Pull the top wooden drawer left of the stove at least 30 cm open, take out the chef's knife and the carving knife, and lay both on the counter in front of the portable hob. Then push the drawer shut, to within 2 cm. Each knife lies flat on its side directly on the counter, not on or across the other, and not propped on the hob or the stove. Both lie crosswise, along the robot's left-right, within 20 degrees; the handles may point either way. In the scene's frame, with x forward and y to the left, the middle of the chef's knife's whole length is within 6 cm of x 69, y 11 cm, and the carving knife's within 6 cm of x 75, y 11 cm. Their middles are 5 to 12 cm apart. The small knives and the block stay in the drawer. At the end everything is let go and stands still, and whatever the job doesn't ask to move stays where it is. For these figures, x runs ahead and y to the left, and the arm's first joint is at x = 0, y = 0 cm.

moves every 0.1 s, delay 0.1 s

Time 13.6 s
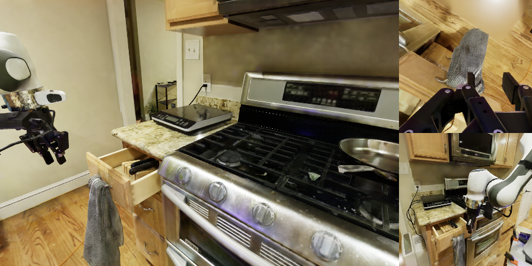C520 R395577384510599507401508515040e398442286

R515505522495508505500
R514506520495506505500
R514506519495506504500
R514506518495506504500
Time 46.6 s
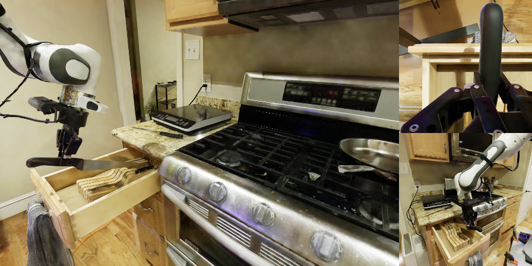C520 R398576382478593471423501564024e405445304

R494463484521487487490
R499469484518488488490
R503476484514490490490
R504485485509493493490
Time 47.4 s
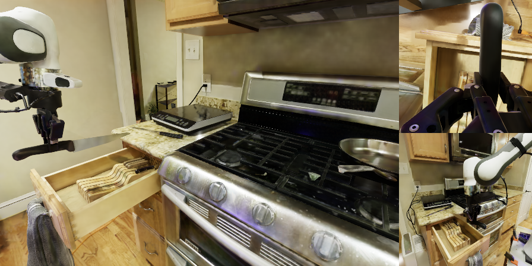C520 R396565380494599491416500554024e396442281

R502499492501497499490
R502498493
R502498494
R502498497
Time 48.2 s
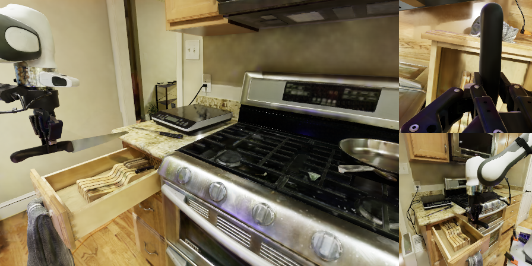C520 R397564377496600492414501551024e394442277

R498501501
R498501501
R498501501
R498501501
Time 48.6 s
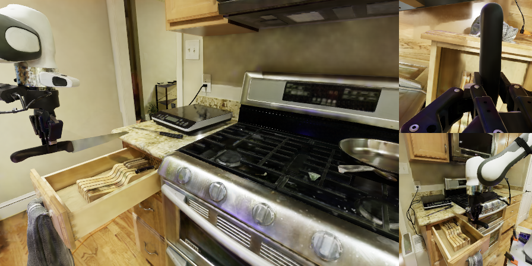C520 R397564377496600492414501552024e394442277

R499501501
hold
hold
hold
hold
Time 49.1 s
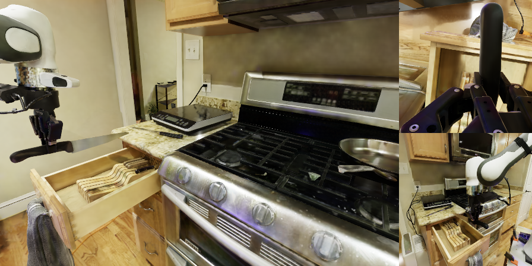C520 R396564377495600491414501552024e394442277

R499500502
R499499502
R500499502
R500499502
R511498512501493497490
R522498522502485494490
R533499530503479490490
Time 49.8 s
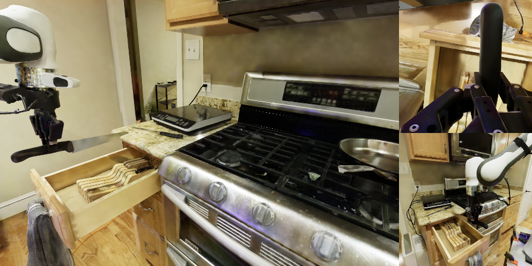C520 R397564378496600492413501549024e394442278

R539500534503476488490
R540501535503475488490
R540501536503474488490
R540500536503474488490
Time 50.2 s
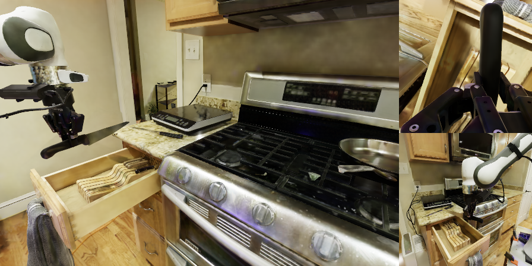C520 R407564388508600497404508528024e396442284

R540500536503474487490
R540499536503474487490
R540499536503474487490
R540499536503474488490
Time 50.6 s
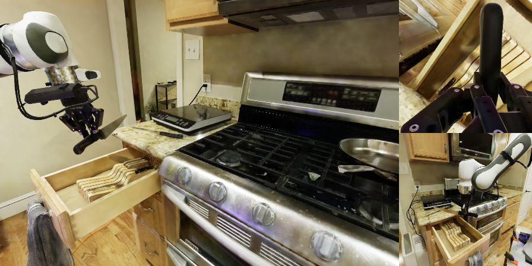C520 R419564398520598505402520503024e399442291

R540499537503474488490
R540499537503474487490
R540499537504474487490
R539499537504474487490
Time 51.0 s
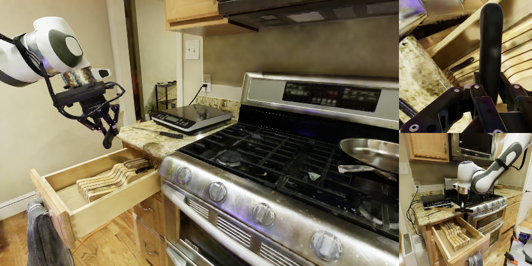C520 R430563408529595515407531479024e403443297

R538499537504473488490
R538498538504473488490
R537498538504473488490
R537498539504473488490
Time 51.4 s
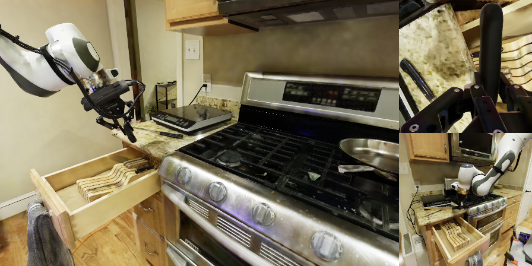C520 R442563418534590527420543458024e408444303

R536499539504473488490
R536499539504473487490
R535500540504473487490
R532503538504474488490
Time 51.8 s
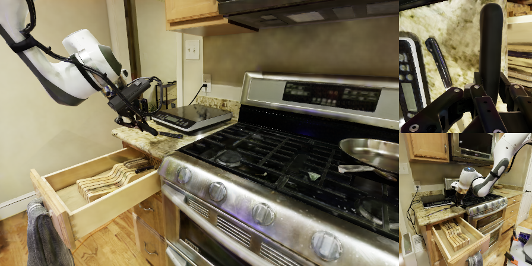C520 R453562428536584540439553442024e414447309

R529506537504474489490
R519516529503481492490
R510522521502488495490
R502525515501494498490
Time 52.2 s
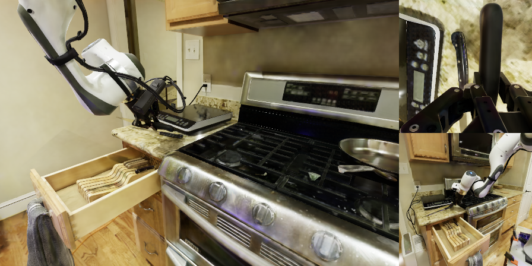C520 R463565436535580549459561432024e421451316

R496518512502497500490
R493514510
R493510509
R493508507
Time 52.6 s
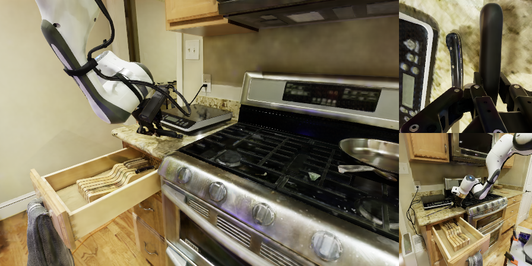C520 R465571438535579550462561430024e424454321

R493508506
R493508505
R494506505
R494505505
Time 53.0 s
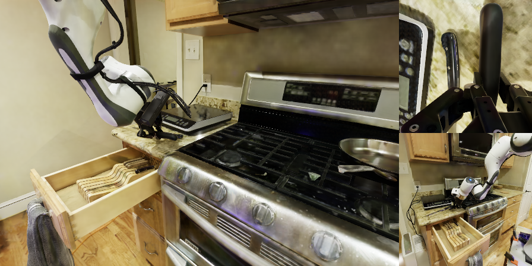C520 R464574438535579550462561430024e425455323

R494504505
R493502505
R493501505
R493499504
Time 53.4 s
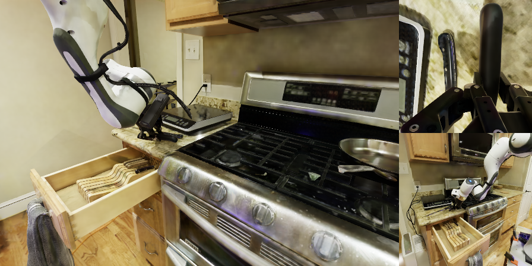C520 R465576439535579550462561430024e426456325

R493498504
R493498504502499501517
R493498504502499501517
R495499503501499501517
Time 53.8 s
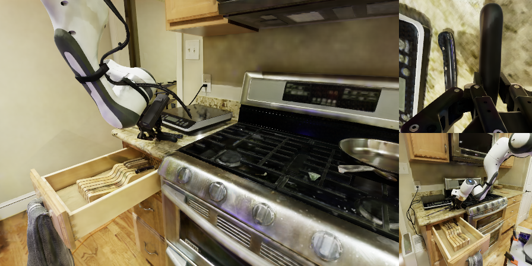C520 R464576439534579551462561431028e426457325

R497500502501500501509
hold
R499502498
R500503498
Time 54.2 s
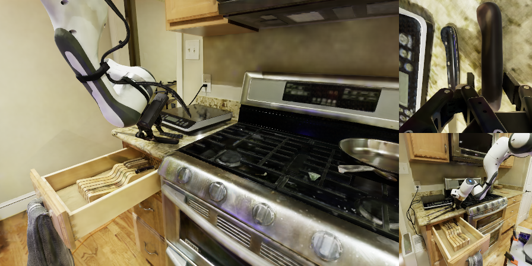C520 R463575440534578552462562431041e425457325

R500502498
R500502499
hold
hold
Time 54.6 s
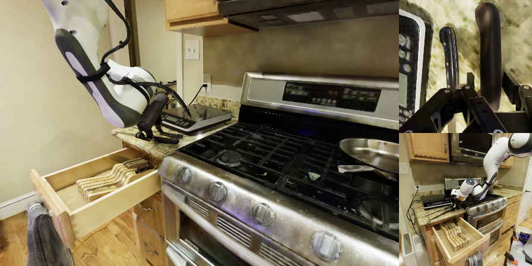C520 R463576440534579552462562431041e425457325

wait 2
R493482489499501500500
R486463479498503501500
R477460472498503501460
R470463464497502500460
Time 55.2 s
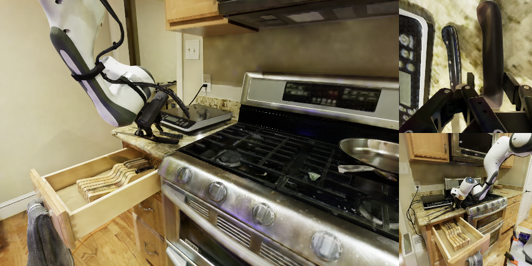C520 R462572440532579552459561433039e424455323

R465479457496503499463
R462494455495503499472
R460503456495504499482
R458507459495505499491
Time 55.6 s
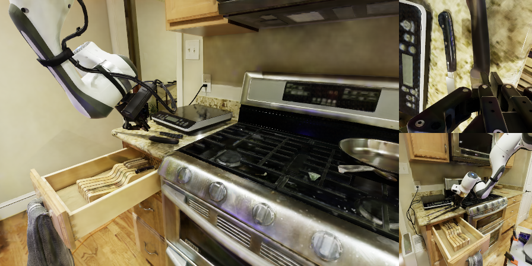C520 R451566434531580551457560432005e417449315

R458507461496506499500
R459506462497505498500
R460505462497505498500
R461504462497505498500
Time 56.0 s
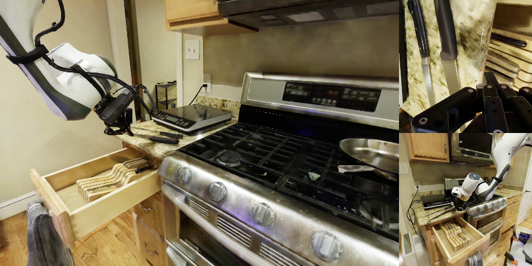C520 R437570426531582548454557432000e413447310

R462504463497505498500
R462504463498506498500
R462504463498506498500
R463505463498506498500
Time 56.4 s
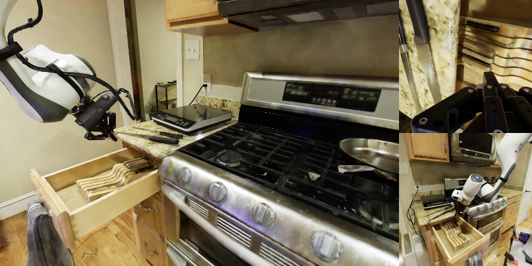C520 R424572419531583546451555432000e408445306

R463505463497506498500
R464505462497506498500
R464505463497506498500
R464505462498506498500
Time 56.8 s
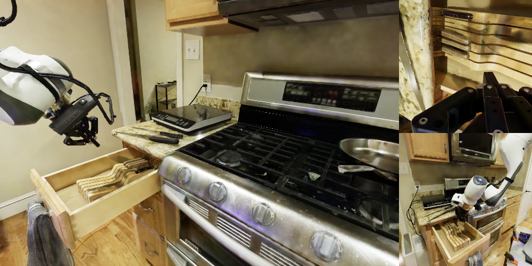C520 R411575412531585543448553433000e404444303

R465505463498506498500
R466506463498506498500
R467506463497506498500
R467506463497506498500
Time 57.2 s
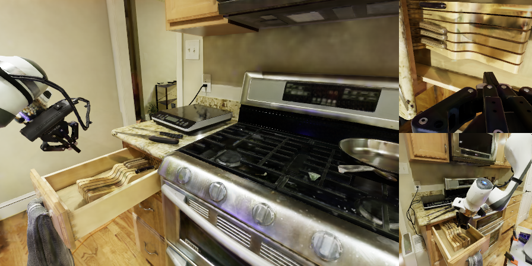C520 R397578405531586541445551434000e400443300

R468506464498505498500
R468506464498505497500
R469507464498506497500
R469507464498506497500
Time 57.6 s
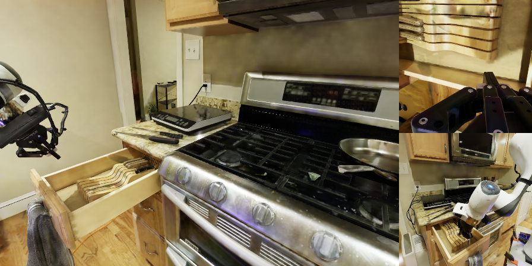C520 R384580397530587539442549435000e397443298

R470508466498506497500
R472510466498505497500
R477517469497505498500
R481524470497505498500
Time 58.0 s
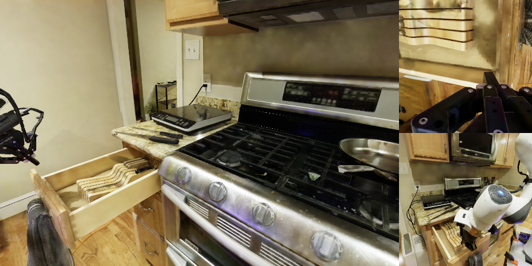C520 R372583390530587538440548437000e395443298

R487534473496506498500
R491541476496506498500
R494546481496505498500
R496549486497504498500
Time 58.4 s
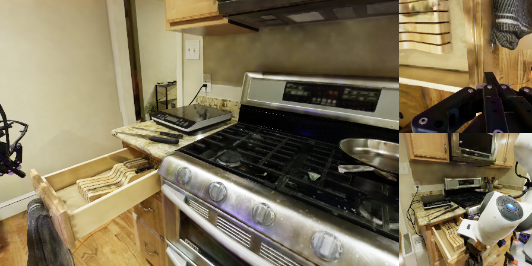C520 R366591383531589535436546438000e394445303

R503542499498503496500
R510534509500503495500
R521521523502502493500
R529512532504501492500
